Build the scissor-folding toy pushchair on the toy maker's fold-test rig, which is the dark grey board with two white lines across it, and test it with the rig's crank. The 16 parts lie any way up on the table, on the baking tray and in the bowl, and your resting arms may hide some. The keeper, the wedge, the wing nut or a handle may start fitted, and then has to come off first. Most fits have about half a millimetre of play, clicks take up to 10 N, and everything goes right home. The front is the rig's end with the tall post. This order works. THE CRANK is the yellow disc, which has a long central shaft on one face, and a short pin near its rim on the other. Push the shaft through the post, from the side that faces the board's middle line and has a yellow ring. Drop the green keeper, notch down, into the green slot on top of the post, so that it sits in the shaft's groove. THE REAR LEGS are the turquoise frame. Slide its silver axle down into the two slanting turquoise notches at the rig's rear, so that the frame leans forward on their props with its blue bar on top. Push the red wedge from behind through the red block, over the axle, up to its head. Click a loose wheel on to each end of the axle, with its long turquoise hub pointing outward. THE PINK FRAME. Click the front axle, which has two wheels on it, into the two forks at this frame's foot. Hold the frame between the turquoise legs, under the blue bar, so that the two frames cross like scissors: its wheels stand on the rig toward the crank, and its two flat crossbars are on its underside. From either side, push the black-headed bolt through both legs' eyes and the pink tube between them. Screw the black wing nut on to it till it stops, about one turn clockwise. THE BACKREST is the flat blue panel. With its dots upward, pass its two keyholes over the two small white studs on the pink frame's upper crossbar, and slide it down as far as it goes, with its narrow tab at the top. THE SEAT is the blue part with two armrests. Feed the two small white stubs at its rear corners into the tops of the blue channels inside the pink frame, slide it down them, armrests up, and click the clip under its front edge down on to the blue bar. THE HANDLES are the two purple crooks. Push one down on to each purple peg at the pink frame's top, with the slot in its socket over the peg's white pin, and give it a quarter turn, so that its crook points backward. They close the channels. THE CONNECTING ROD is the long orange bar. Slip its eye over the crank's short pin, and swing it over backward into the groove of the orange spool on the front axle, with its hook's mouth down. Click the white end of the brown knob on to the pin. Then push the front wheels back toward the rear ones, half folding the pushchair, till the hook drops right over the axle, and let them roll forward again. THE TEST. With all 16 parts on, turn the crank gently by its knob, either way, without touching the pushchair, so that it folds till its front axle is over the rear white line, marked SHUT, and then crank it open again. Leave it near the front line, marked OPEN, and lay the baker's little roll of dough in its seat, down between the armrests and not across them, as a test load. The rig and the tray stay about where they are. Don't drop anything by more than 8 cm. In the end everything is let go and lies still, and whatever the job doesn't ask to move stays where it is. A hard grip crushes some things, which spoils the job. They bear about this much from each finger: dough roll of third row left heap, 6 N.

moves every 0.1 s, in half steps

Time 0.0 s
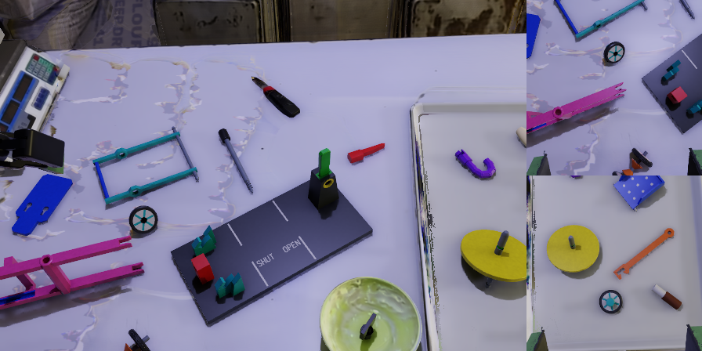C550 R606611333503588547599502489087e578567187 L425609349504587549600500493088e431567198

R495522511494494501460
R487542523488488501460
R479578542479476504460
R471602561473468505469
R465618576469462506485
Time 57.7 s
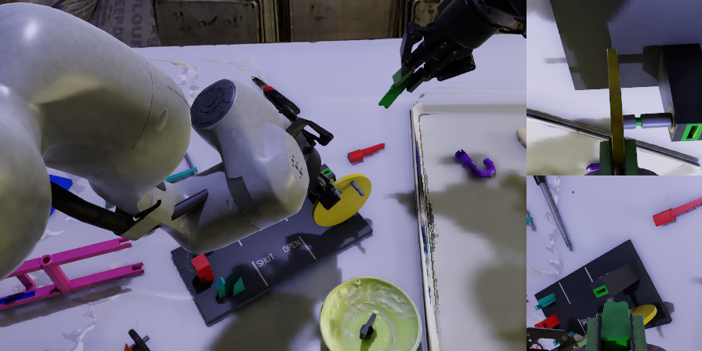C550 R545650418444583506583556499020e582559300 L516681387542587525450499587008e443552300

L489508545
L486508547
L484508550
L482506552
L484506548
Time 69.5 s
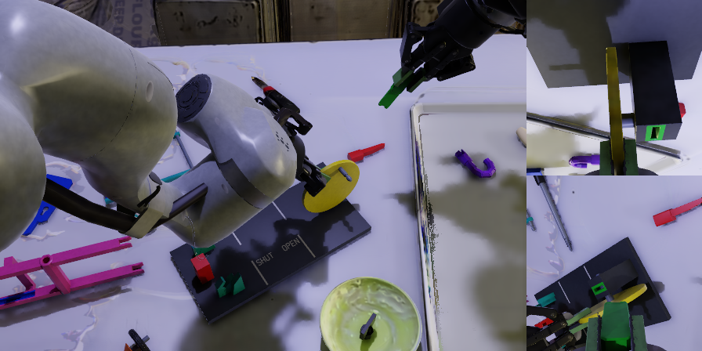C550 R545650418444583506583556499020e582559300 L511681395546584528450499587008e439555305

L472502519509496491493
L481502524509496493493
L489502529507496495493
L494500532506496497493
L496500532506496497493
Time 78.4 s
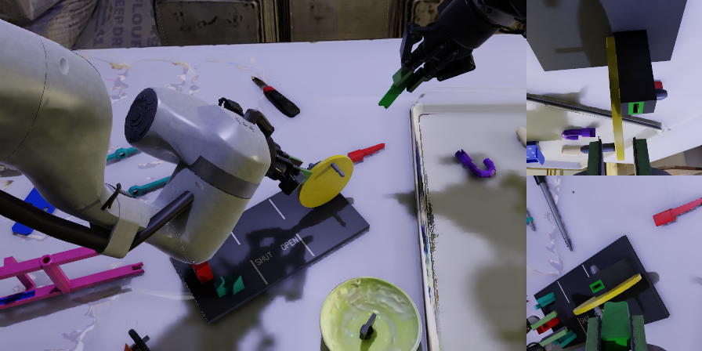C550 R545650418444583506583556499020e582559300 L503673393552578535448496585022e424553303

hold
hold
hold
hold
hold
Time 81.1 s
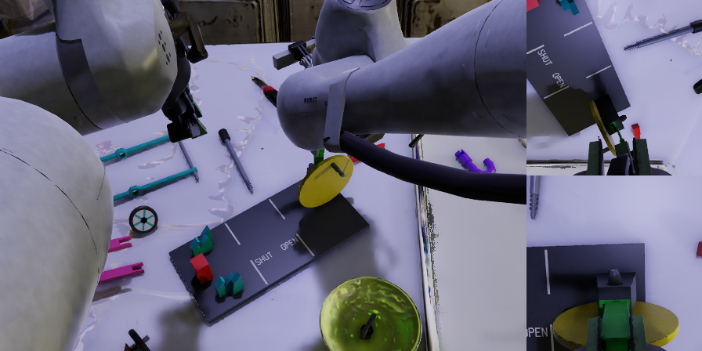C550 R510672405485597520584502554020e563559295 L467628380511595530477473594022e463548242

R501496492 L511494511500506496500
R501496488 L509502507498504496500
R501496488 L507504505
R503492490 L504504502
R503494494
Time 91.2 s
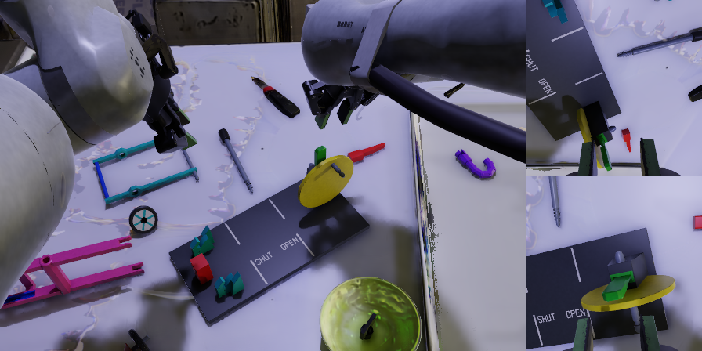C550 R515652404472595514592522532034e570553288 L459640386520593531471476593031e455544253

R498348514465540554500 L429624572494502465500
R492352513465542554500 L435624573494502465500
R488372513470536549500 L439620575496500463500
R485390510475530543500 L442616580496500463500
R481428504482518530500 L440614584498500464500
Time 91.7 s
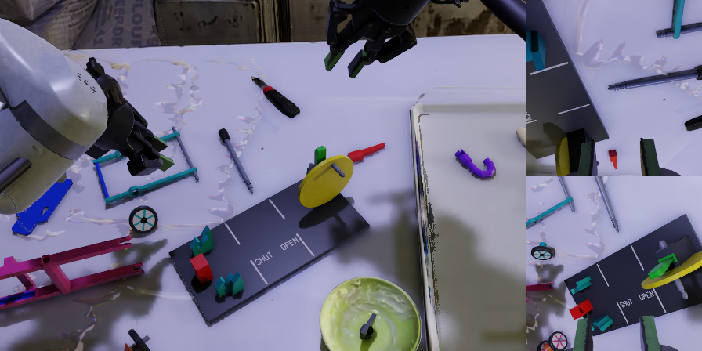C550 R518631408451587508587549505034e575551287 L447660394533590528465484592031e436542275

R478454497490508519500 L438614585498500464500
R474472495494502513500 L438616585498500464500
R472478495497498512500 L438616585500498464500
R474480495499498512500 L436618585500498464500
R478480495499498512500 L434620585500498466500
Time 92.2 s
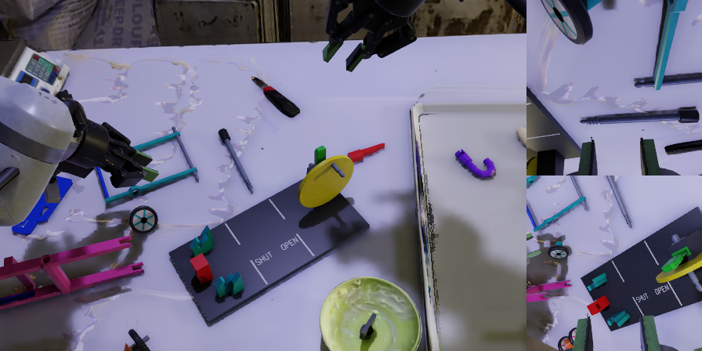C550 R517627408447584506584554498034e576551288 L433682406550582527458495591031e410554298

R484484498499498508500 L441608576502500468500e392614594
R490488499 L450594567501502472500e412606578
R496494500 L470562547502504480500
L490534533503506488500
L504512521503506492500
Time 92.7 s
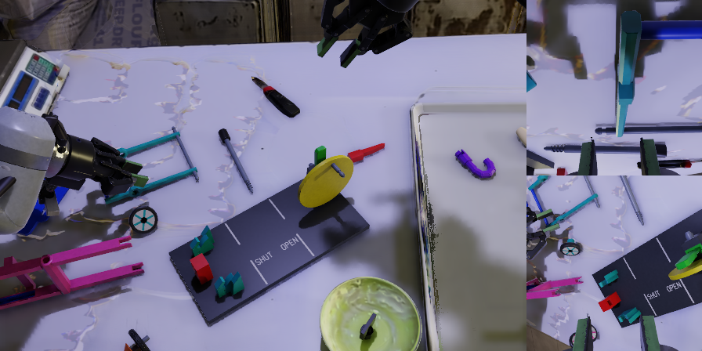C550 R515625408444583506583556498034e576551288 L424696414558576529455501589031e397568309

L507502511502508496500
L505500507502508496500
L504502502502506496500
L500506502500506498500
L498508500
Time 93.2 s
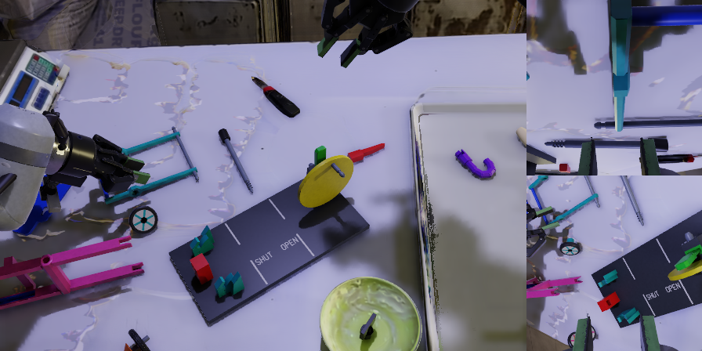C550 R515625408444583506583556499034e576551288 L425695415560575528457501590031e397568310

L500508502
L502508502
L502506502
L500504500
hold
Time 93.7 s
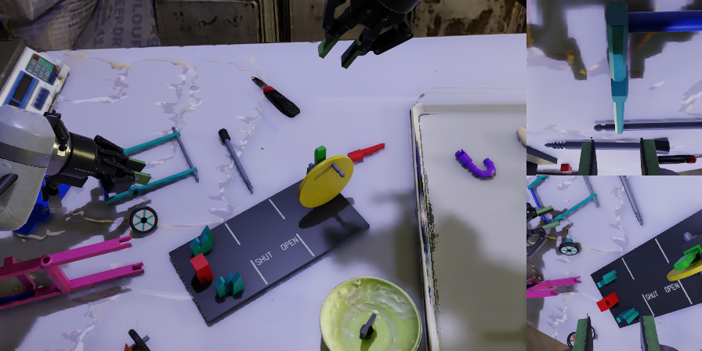C550 R515625408444583506583556499034e576551288 L426696415561574528457501591031e397569310

hold
hold
hold
hold
L511514505
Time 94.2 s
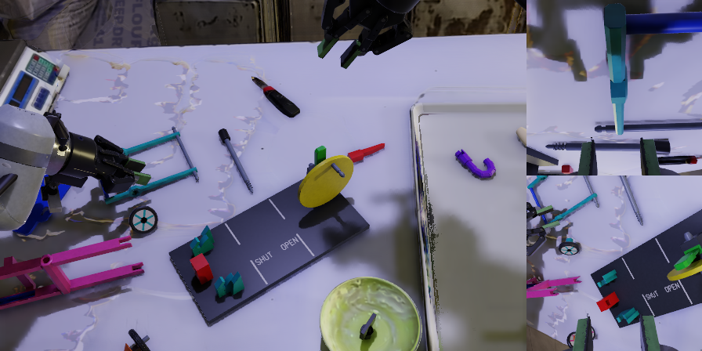C550 R515625408444583506583556499034e576551288 L426696415561575527458501591031e397570311

L527528511500500500500
L538542517
L544552523
L541552527
L535550526
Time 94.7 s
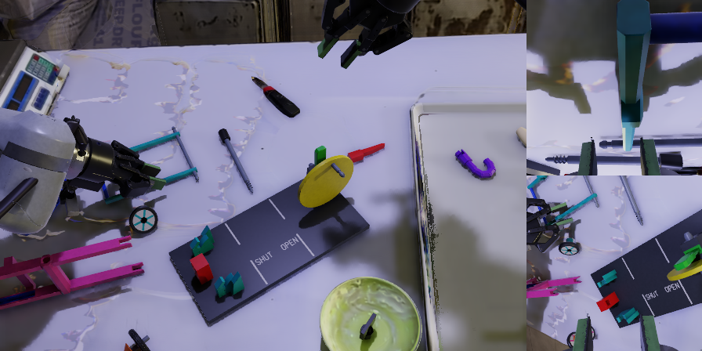C550 R515625408444583506583556499034e576551288 L432703417561575526459502591031e397574315

L522534521
L508520517
L501508512
L497502510
L497500506
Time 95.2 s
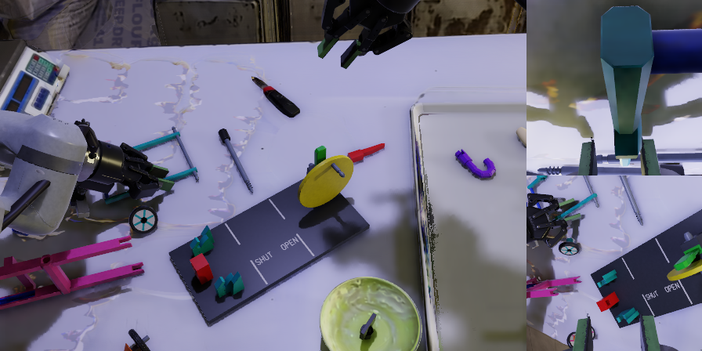C550 R515625408444583506583556499034e576551288 L434706418562574526459502591031e397577317

L498500504
hold
hold
hold
L504500500
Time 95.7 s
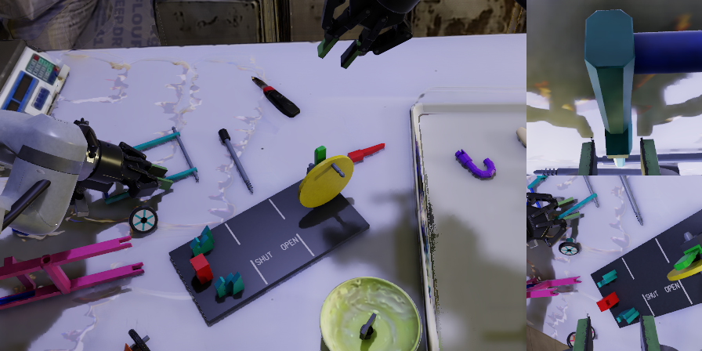C550 R515625408444583506583556499034e576551288 L434706419561575527458501591031e397577317

L504500498
hold
hold
hold
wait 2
L500500498502500500469
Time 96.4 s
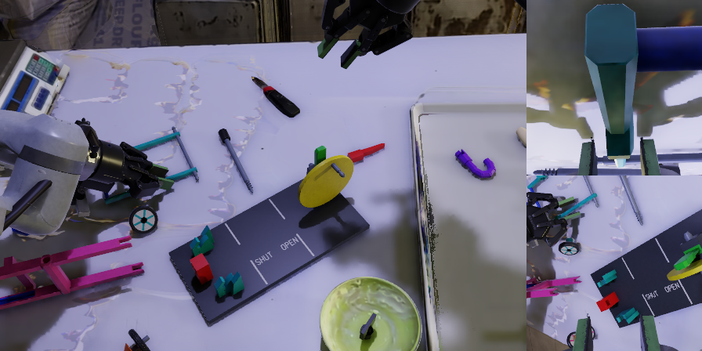C550 R515626408444583505583556499034e576551288 L434706419561575527458500591031e397577317

L500500498502500500469
L500500498500500500470
L500498498500500498485
L500498498500500498492
L500498498500500498492
L500498498500500498492
hold
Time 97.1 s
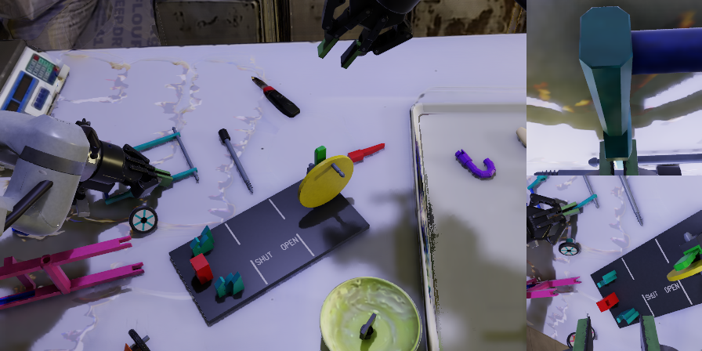C550 R515626408444583506583556499034e576551288 L434706419560575528459500591008e397577317

hold
hold
hold
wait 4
L500474500
L500448500
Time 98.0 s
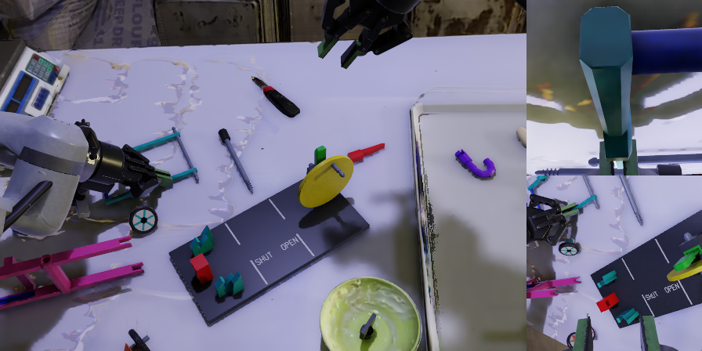C550 R515626408444583506583556499034e576551288 L434706419561574528459500591008e396577317

L505418495504514502492
L510396487509528507492
L517400474516550514492
L521416460522568521492
L522438450525578523492
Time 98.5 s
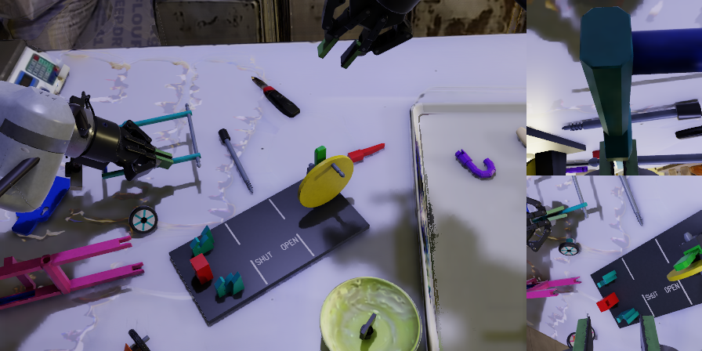C550 R515626408444583506583556499034e576551288 L439690418565573520482490598008e399570312

L522452448527582523492
L520462450529582524492
L520464454529584524492
L517464458529584524492
L517462462529584526492e537472490
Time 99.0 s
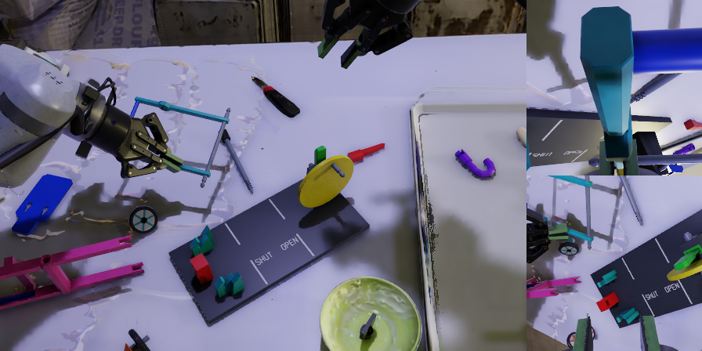C550 R515625408444583506583556499034e576551288 L446684408564577501534471589008e402565310

L514464467531584526492e541472491
L516466470531584526492
L517468472531584528492
L517468472531584528492
L515470472531584528492
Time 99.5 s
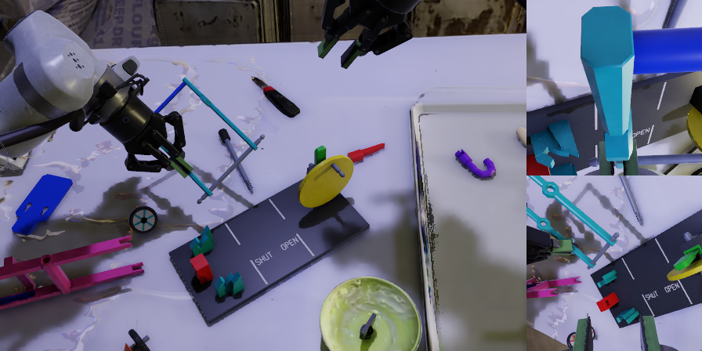C550 R515625408444583506583556499034e576551288 L452679402554584488573461556008e407562308

L513472471531584528492
L512476469533582528492
L512478467533582528492
L510482463533582528492
L510482463535584528492
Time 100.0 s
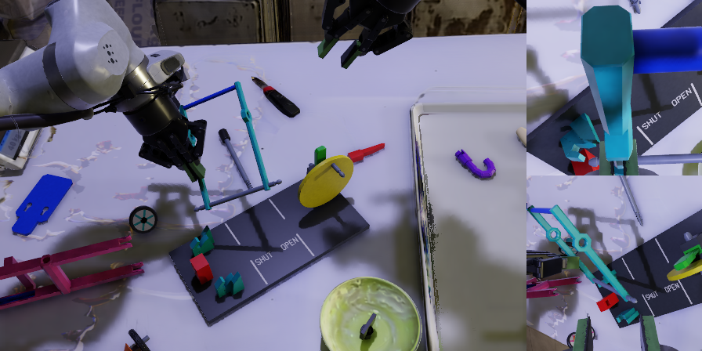C550 R515625408444583506583556499034e576551288 L459676395536591481593463498008e413557305

L510484467537582529492
L509486471539582529492
L509490473541582529492e569454444
L509490475541582529492e570454440
L509492475541582529492
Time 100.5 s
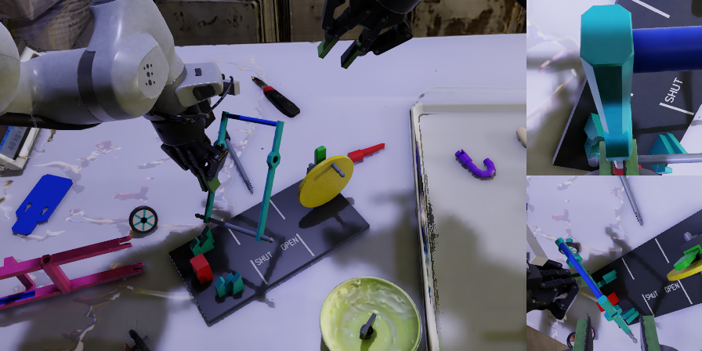C550 R515625408444583506583556499034e576551288 L465676389521597486582474449008e420552300

L509492477543582529492
L500506480537568527492
L492520485531554524492
L481530492522534519492
L478536501517518512492
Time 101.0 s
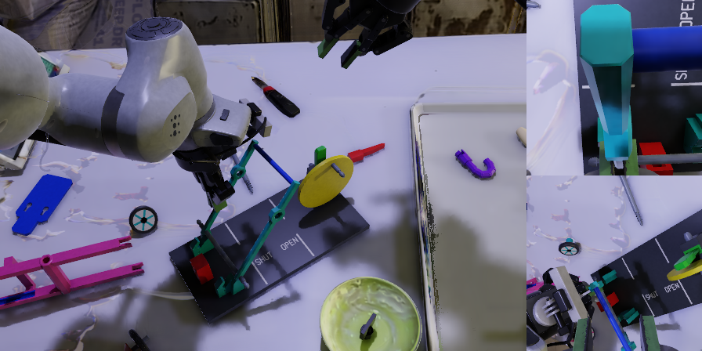C550 R515625408444583506583556499034e576551288 L467681382507600497556493417008e426548294

L480522512513508510492
L486510518511504507492
L493500523509504505492
L499494524509504505492
L501494524509504505492
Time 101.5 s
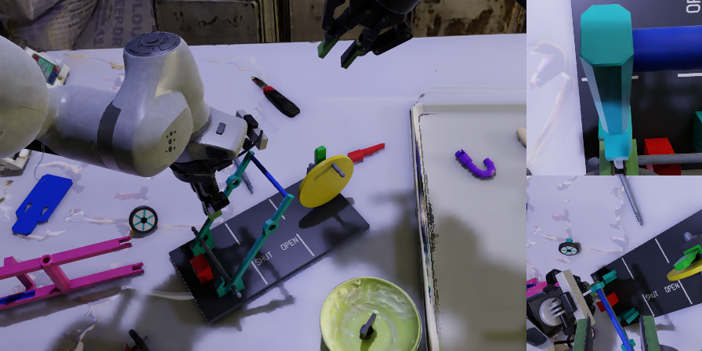C550 R515625408444583506583556499034e576551288 L464683381505600498554496416008e426548294

L501494524509504505492
L502494520508502503492
L500494516
L501494512
L499496508
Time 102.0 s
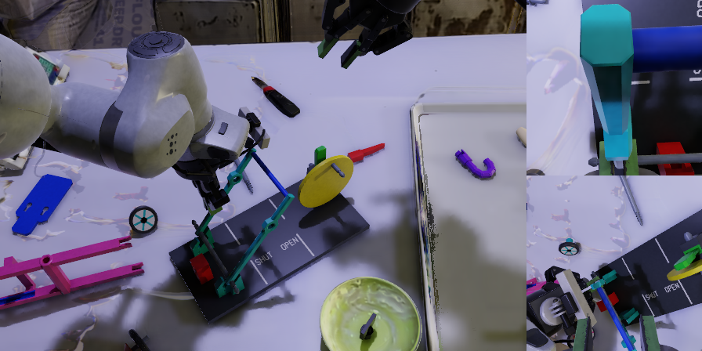C550 R515625408444583506583556499034e576551288 L465683383504600502552499415008e426548294

L500496504
hold
hold
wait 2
L500504500
L500510500
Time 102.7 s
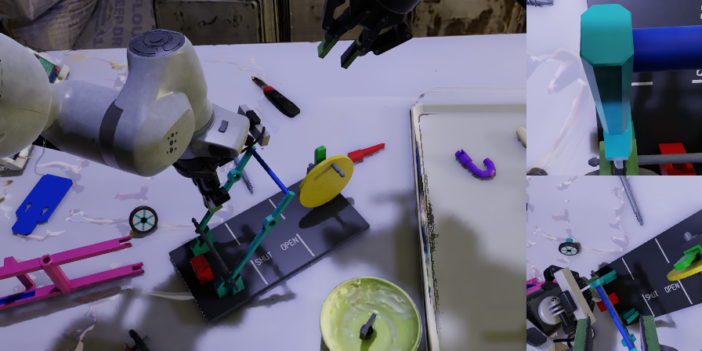C550 R515625408444583506583556499034e576551288 L465683384504600502553500415008e426548294

L502514500
L504518500
L506516499
L506514501
L506510503
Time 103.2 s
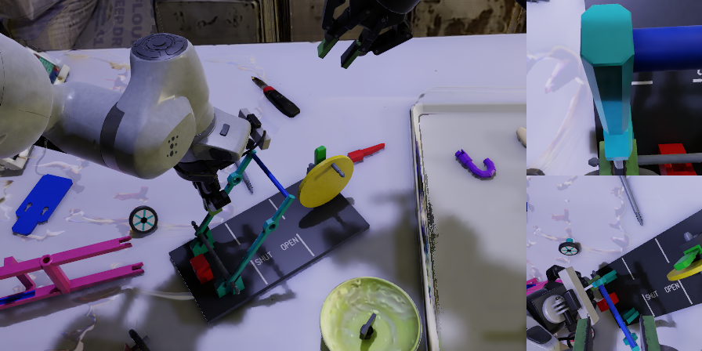C550 R515625408444583506583556499034e576551288 L464684383503600502553500415008e426549295

L504506504
L505506505
L505504505
L504504502
L504504502
hold
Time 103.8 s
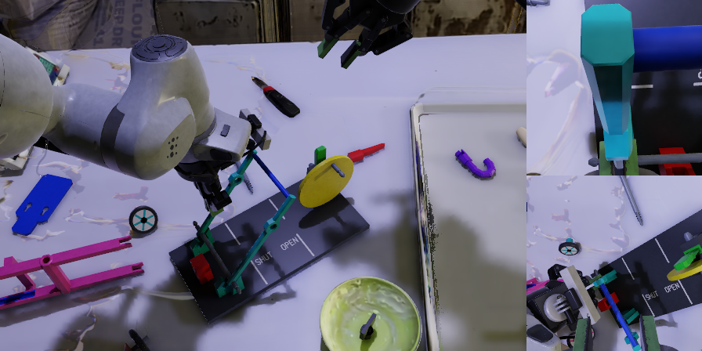C550 R515625408444583506583556499034e576551288 L465685384504600502553500415008e426549296

hold
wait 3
L496502498
L493508495
L491508495
L489512491
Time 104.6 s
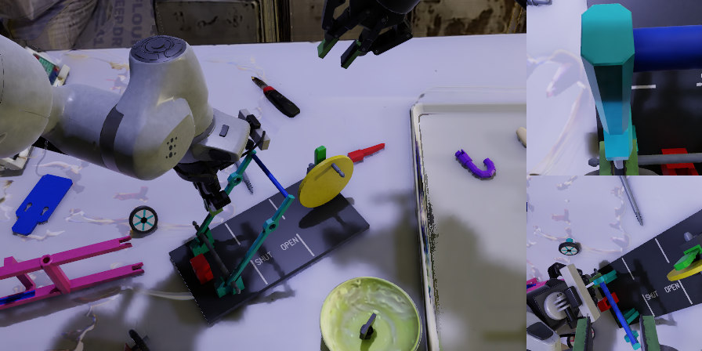C550 R515625408444583506583556499034e576551288 L464685384504600502553500415008e425550296

L487514488
L489514487
L488516484
L486518484
L486516484
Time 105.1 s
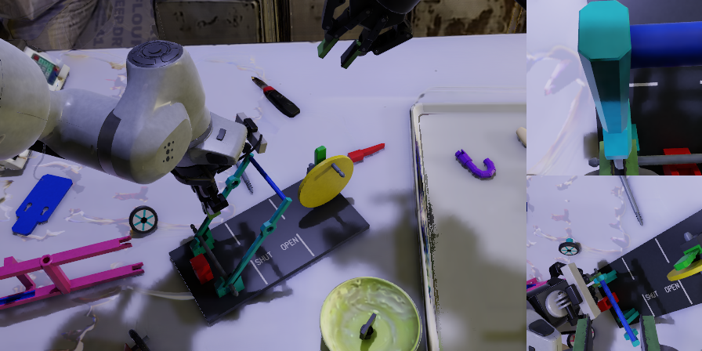C550 R515625408444583506583556499034e576551288 L463687384504600502553499415008e425550297

L484516484
L484518482
L486516484
L488512484
L489510487
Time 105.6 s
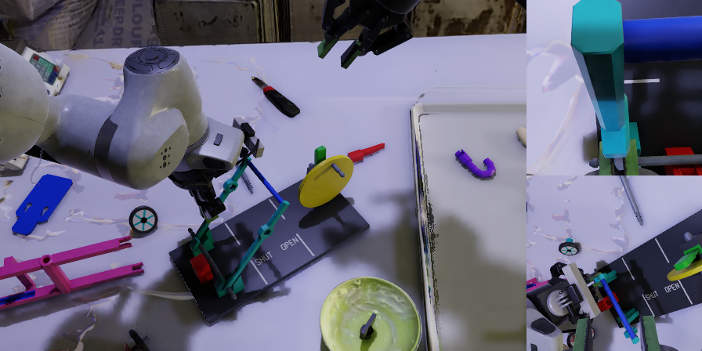C550 R515625408444583506583556499034e576551288 L462689383504600502553499415008e424550297

L489508487
L489508487
L489508487
L489508487
L489508487
L490506485
L495504491
L498500498
L498500498500500500515
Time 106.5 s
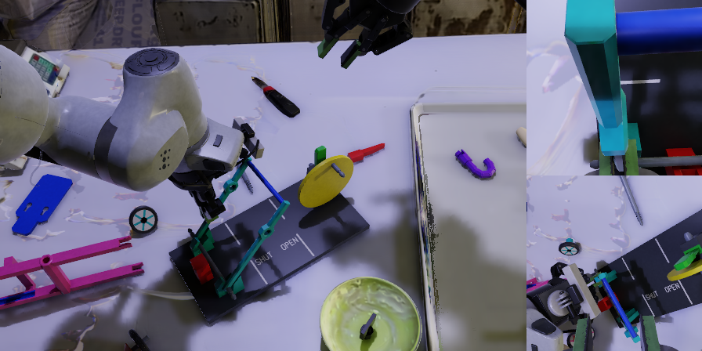C550 R515625408444583506583556499034e576551288 L462689383504600502553500415008e424550297

L498500498500500500515
L498500498500500500515
L500500498500498500506
hold
hold
